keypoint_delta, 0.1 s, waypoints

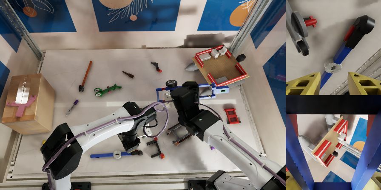R 200 694 388, 28 50 82, -13 -83 55, 64. L -65 830 210, -15 97 -17, 50 -8 -86, 31. Camera 905, 0 88 48, 100 0 0

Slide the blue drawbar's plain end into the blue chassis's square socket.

R501501500494465523504533478 L500501500503499496496500503
